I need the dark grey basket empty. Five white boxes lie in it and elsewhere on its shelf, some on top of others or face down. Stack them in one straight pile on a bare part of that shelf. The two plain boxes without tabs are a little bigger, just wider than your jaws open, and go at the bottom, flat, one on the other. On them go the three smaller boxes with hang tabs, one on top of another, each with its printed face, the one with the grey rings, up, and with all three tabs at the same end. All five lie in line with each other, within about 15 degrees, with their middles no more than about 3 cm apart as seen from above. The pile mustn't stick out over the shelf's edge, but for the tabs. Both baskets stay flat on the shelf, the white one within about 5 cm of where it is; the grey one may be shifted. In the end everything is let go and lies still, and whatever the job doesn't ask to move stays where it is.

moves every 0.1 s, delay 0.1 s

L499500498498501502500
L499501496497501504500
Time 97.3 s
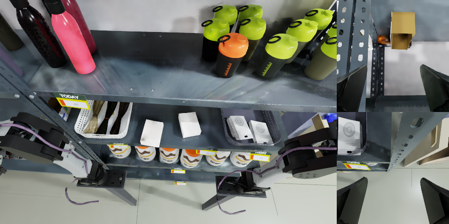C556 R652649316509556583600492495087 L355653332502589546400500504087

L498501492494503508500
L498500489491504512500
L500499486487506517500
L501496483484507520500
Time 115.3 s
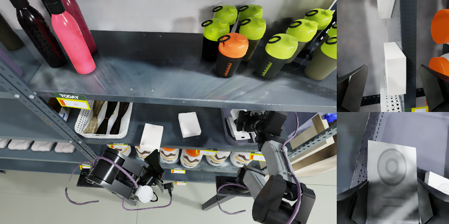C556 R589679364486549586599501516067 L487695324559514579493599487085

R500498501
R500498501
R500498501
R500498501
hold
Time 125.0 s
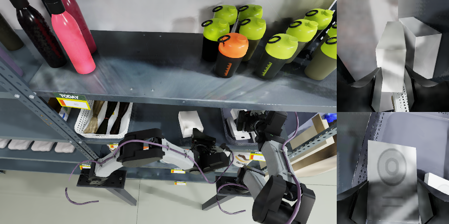C556 R589679364486548587599500516067 L531684352512515598496599486034

L501504498508501497490
L500504497505501498490
L498502497503500498490
L496501496
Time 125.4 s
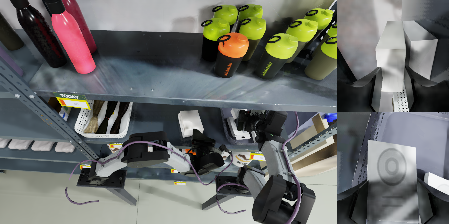C556 R589679364486548587599500516067 L533685352514509599498600491034

L495501496
L495502496
L495502496502500500540
L495502496502500501540
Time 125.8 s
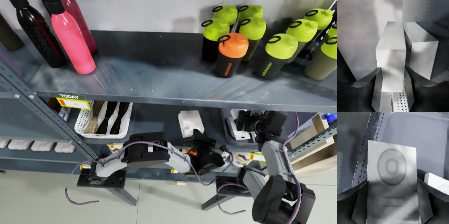C556 R589679364486548587599500516067 L533685352514509599499600491038

L495503496501500501540
L494505496501500501517
L494506496501500502513
L495507496500501502507
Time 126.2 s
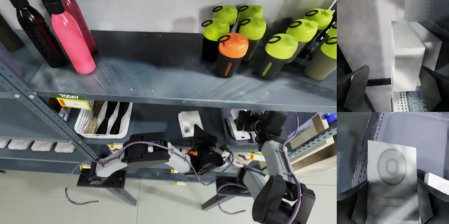C556 R589679364486548587599500516067 L533684352513508599500600492087

L495507496
L495507496
L495507496
R495497499503502500490 L496508489
R489493497506503501490 L498508483
R478487495508504502490 L498505475
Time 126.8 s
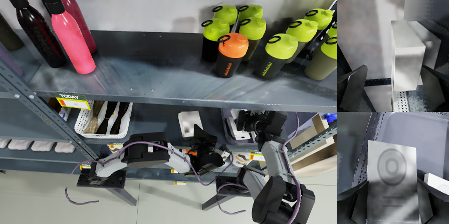C556 R588676364486544589599498516067 L533685351514508599500600492087

R470488493507504504490 L498503470
R475495493504505505490 L497500474
R477499493502507505490 L488494477501501500500
R476503493500508506490 L479488478501503498500
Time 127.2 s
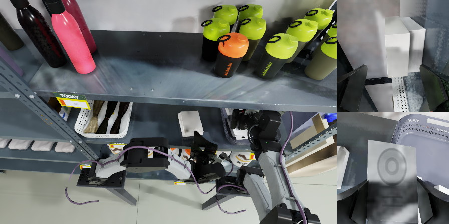C556 R577667364482533593598498520067 L532688343516509598496600492087

R480505494499507505490 L477485482501503498500
R481507495499508505490 L472480481500504495500
R480511496499509505490 L470477480500505491500
R481512496499508504490 L470479482500505491500
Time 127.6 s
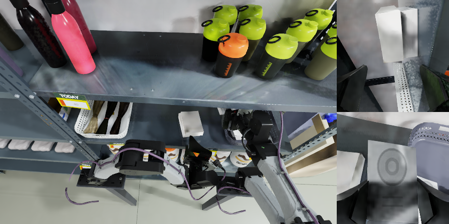C556 R563665362477530593597502524067 L521688337521510597488599493087

R480513498499509504490 L470484482500506490500
R480513502499511504490 L470487483499507490500
R476514503499510504490 L469488484499507491500
R475520505496511502490 L471486484499508491500
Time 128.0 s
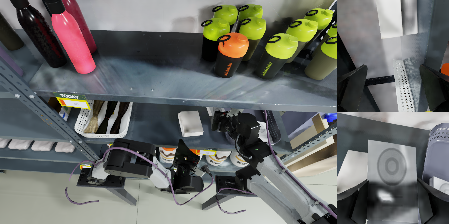C556 R552666361474529592597505525067 L511688333527509596488599493087

R477519508494512500490 L471486484498508490500
R475516510494512500490 L470488485498509492500
R473507514494511499490 L469488484498510492500
R473500516495510499490 L470490485498510491500
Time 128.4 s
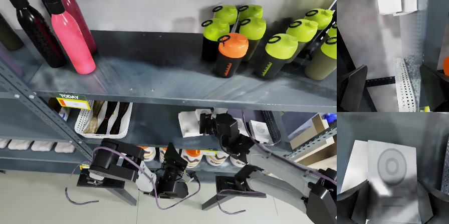C556 R541676361478542588597503522067 L500687329535509593489599494087

R476498516496509499490 L473491487498509492500
R489501510497508498490 L485490491498506492500
R495509505496508496490 L488490493498505492500
R497512503494507494490 L487491494498505493500
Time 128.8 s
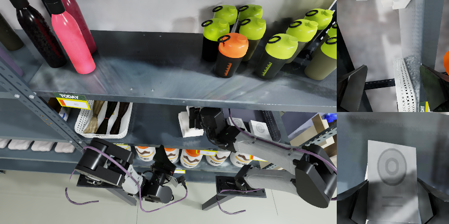C556 R532673366480544588598505519067 L492687326542509590491599494087

R495514503493506493490 L484492494499505494500
R497514502493505493490 L486492495499504494500
R500515500494505493490 L489492495498504493500
R504515498495505493490 L492492497498502494500
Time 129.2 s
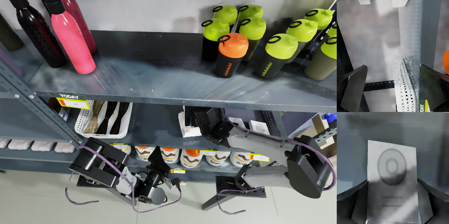C556 R529674368481548586598505519067 L488687325546509588491599495087

R504514498495505493490 L492491497499502494500
R505513498495505493490 L491493497499502495500
R503513499495505493490 L488495497499503496500
R504513499496505493490 L489494498499503495500
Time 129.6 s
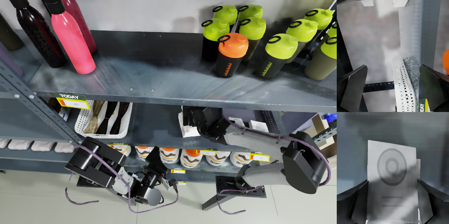C556 R527675369482550585598504518067 L487686325549509587491599495087

R506514498496504493490 L491494499499501495500
R508513497497505493490 L494494499499501495500
R509511497497505494490 L497493499499500495500
R509511498498505494490 L497493499499500495500
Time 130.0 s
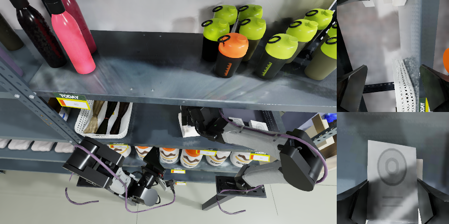C556 R526675369483551584598503518067 L485686324550509586491599495087

R509510498498504494490 L497493499499500495500
R509511498498504494490 L497493499499500495500
R509511498498504494490 L497493499499500495500
R509511498498504494490 L497493499499500495500
R509511498498504494490 L497493499499500495500
R509511498498504494490 L497494500499500496500
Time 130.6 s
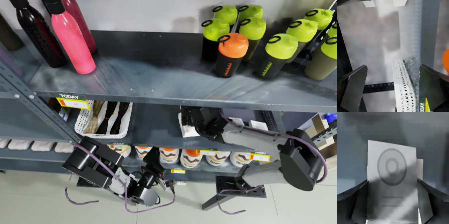C556 R526676369484552584598503518067 L485686324550508586493600494087

R508509498498504495490 L497496500
R506506498498503496490 L498498500
R504503499
R502501499
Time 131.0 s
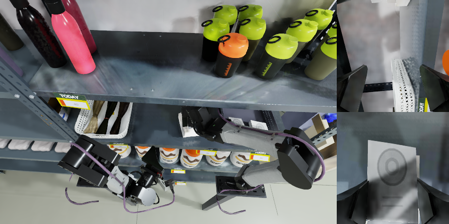C556 R528678368488554583599499515067 L485684324550508586496600493087

hold
hold
hold
hold
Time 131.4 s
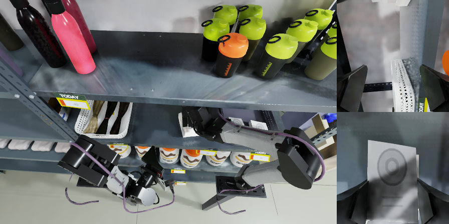C556 R528678368488554583599499515067 L485684324550508586496600493087

hold
hold
hold
hold
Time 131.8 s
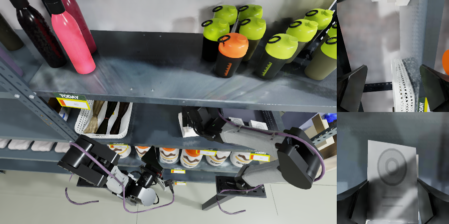C556 R528678368489554583599499514067 L484685324550508586496600493087

hold
hold
R501505501
R502509502501499500490
R502512502
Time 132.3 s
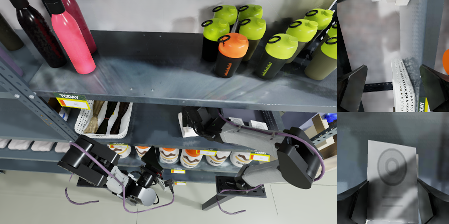C556 R528679368489555583599498514067 L484685324550508586495600494087

R503514502
R503513501
R503510501
R502506501
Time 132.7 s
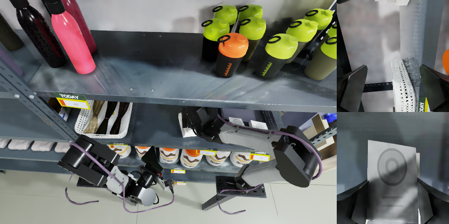C556 R528681368489555583599498514067 L484685324550508586495600494087

R502505501
R503506501501499500520
R504506501501499500520
R504506501501499500518
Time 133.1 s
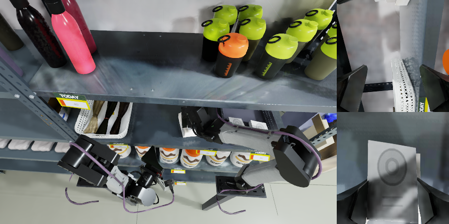C556 R528680368489554583599499514086 L484685324550508586495600494087

R504507500
R504508499
R505508499
R505508499
R506503497503499499500
R506498495506499500500
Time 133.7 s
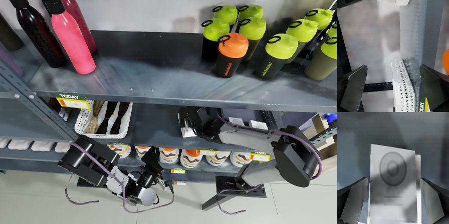C556 R528680369488553584599499514086 L484685324550508586495600494087

R507488490511499501500
R506475487517499503500
R511464489521500506500
R518460493524502507500
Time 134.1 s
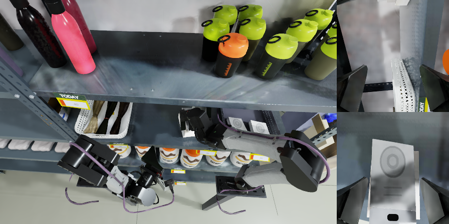C556 R528675364486543589599499516086 L484685324550508586495600494087

R531470504519504506500
R539480512513504506500
R536489515508503504500
R537496515505502503500
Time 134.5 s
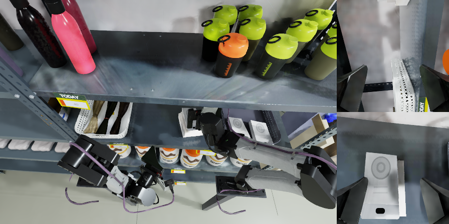C556 R540667367492529596600503507086 L484685324550508586495600494087

R533502512504498501500
R528504509503497501500
R528505507502496500500
R528506507501495499500
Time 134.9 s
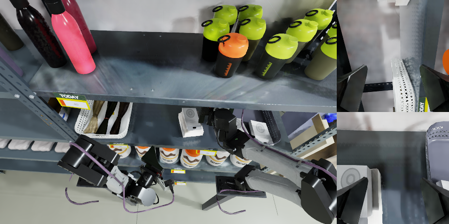C556 R552668370497528596600504502086 L484685324550508586495600494087

R525506506501495499500
R527509504500495498500
R527510502499494498500
R527510501499494498500
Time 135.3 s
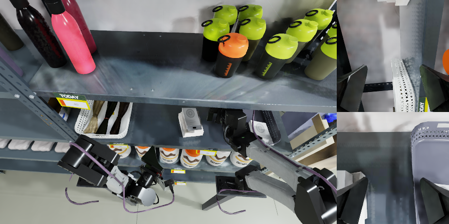C556 R564669373502529596600504497086 L484685324550508586495600494087

R528512499498494497500
R528515496497493497500
R529517495496494497500
R530518492495494497500
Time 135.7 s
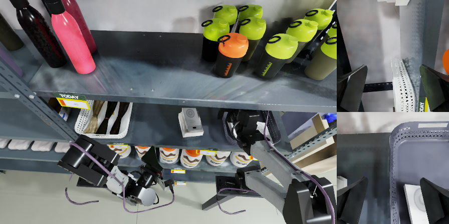C556 R577670374506531595600503492086 L484685324550508586495600494087

R529519489494493497500
R530520488493493498500
R529520485494493498500
R528519484494492498500
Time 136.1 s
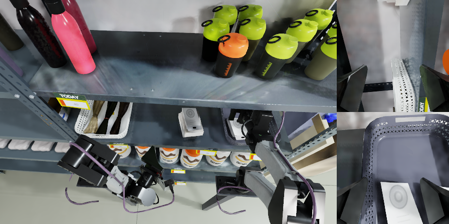C556 R592673372511535593599501488086 L484685324550508586495600494087

R527519484494492499500
R526520482494492499500
R524520482495491500500
R521516483497491499500
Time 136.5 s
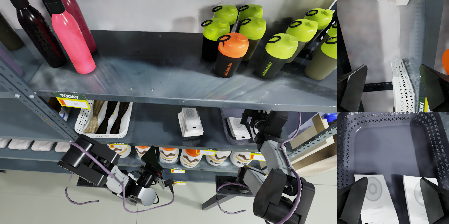C556 R606678367514541590599500484086 L484685324550508586495600494087

R510511488499490499500
R505509490500490499500
R503508491500491500500
R506510490500493500500
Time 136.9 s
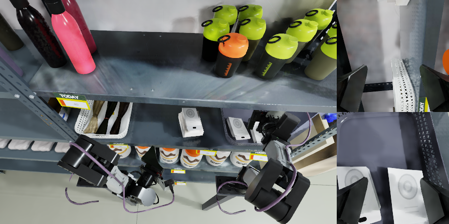C556 R612681363514544589599500485086 L484685324550508586495600494087

R504508491500493500500
R502507492501493500500
R499505494501493500500
R497505495501493500500
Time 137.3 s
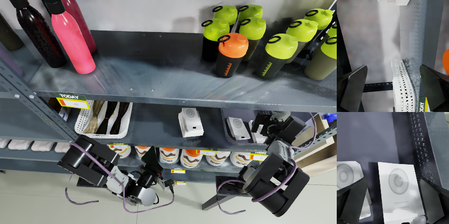C556 R616683360514545588599500484086 L484685324550508586495600494087

R497504495501493500500
R498505494501494500500
R499505494501494501500
R497505495501494501500
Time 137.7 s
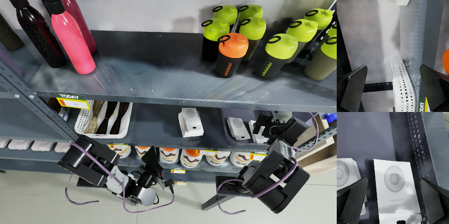C556 R618684359514546588599500485086 L484685324550508586495600494087

R495504497501494501500
R493501498502493500500
R493500499502494500500
R493501498502494501500
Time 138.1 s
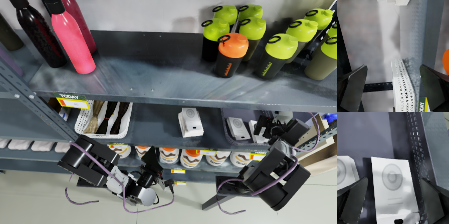C556 R618685358513546588599500485086 L484685324550508586495600494087

R493501499502495501500
R493501499502495501500
R493500499502495500500
R493501499502495501500
R493501499502495501500
R493500499502495500500
R493501499502495501500
R493501499502495501500
R493501498502495501500
R493500499502495500500
R493500499502495500500
R493500499502495501500
R493500499502495501500
R493500499502495501500
R493500499502495500500
R493500499502495500500
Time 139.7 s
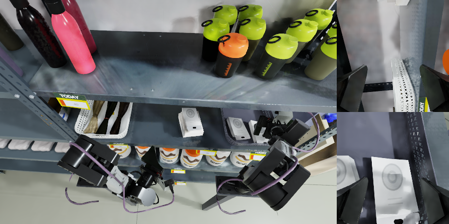C556 R618685358512546588599500486086 L484685324550508586495600494087

R494501498501495500500
R494501498501496500500
R494501498501496501500
R494501498501496501500
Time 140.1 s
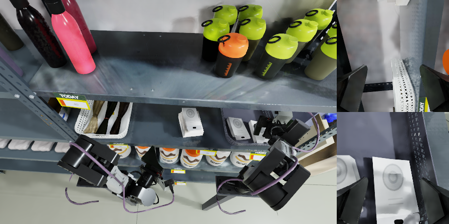C556 R618685358512546588599500487086 L484685324550508586495600494087

R494501498501496501500
R495501498501496501500
R495501498501496501500
R496505503501496501500
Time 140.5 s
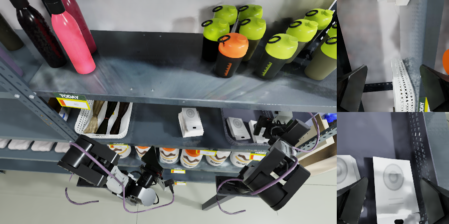C556 R618685358511546588599500487086 L484685324550508586495600494087

R497510508501495500500
R498513510502495500500
R501510513504495498500
R499507513505495496500
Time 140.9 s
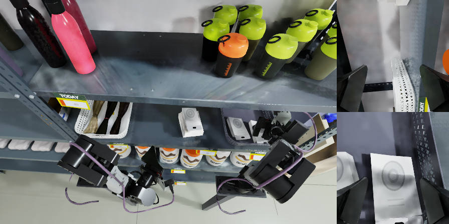C556 R619690359509549587599503488086 L484685324550508586495600494087

R497509510505496497500
R496511508505497497500
R496513506504497498500
R495514504503498498500
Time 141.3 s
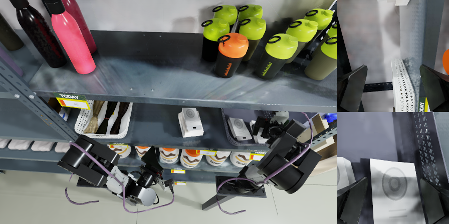C556 R619693363508547588600501490086 L484685324550508586495600494087

R495514502
R495509501503499499500
R495505500503499499500
R495503498
